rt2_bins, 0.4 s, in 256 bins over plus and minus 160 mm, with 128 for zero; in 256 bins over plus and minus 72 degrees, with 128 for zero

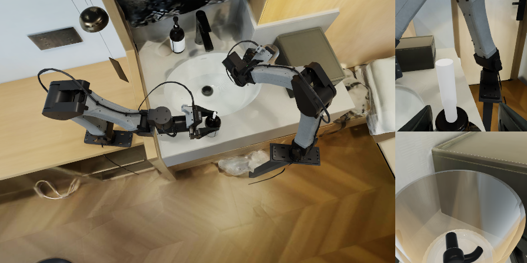R 374 -238 142, 76 -61 -25, -63 -78 -3, 95. L 39 -32 233, 19 -98 -2, -98 -19 -1, 56. Camera -237 13 980, 30 1 -95, 8 -100 2

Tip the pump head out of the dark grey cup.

0 128 127 128 128 129 127 110 129 128 129 128 128 128 113
